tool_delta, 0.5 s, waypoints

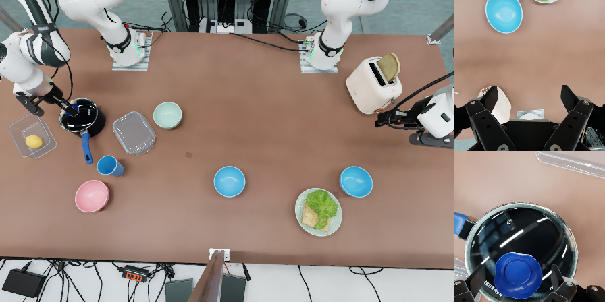R -689 905 492, 1 100 -1, -77 2 64, 83. L 496 637 293, -6 98 17, -99 -7 7, 89. Camera 1036, 0 95 32, 100 0 0

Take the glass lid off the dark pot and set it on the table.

R500499502500500500499
